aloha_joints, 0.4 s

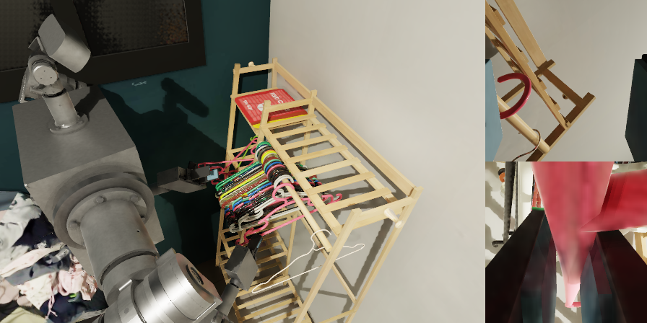R joints 112 -77 -15 45 -99 -78 -123, 369 -142 106, 86 48 19, -24 5 97, 7. L joints -55 -109 134 -95 39 -36 -60, 303 28 312, 68 -58 45, -63 -17 76, 41. Camera 20 -580 955, 41 62 -67, 83 -55 0
[-0.956, -1.904, 2.338, -1.657, 0.679, -0.627, -1.039, 0.50, 1.952, -1.352, -0.257, 0.790, -1.736, -1.357, -2.138, 0.09]

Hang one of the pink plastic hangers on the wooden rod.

[-0.956, -1.904, 2.338, -1.657, 0.679, -0.627, -1.039, 0.51, 1.972, -1.368, -0.251, 0.789, -1.705, -1.300, -2.124, 0.00]
